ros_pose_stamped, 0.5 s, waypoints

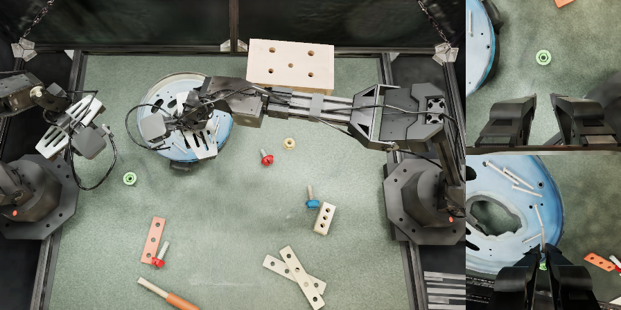R 108 93 109, -7 26 -96, -94 -35 -3, 3. L 92 306 117, -17 -21 -96, -79 61 0, 15. Camera -181 -7 887, 32 0 -95, 2 -100 0
right_pose: {position: {x: 0.1084, y: 0.0928, z: 0.1088}, orientation: {x: -0.815, y: 0.563, z: 0.106, w: 0.090}}
right_gripper: {position: 0.0031}
left_pose: {position: {x: 0.0923, y: 0.3058, z: 0.1167}, orientation: {x: 0.435, y: -0.890, z: 0.059, w: 0.124}}
left_gripper: {position: 0.0155}

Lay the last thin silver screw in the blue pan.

right_pose: {position: {x: 0.1185, y: 0.0899, z: 0.0662}, orientation: {x: -0.859, y: 0.495, z: 0.114, w: 0.064}}
right_gripper: {position: 0.0000}
left_pose: {position: {x: 0.0924, y: 0.3057, z: 0.1167}, orientation: {x: 0.435, y: -0.890, z: 0.059, w: 0.124}}
left_gripper: {position: 0.0162}
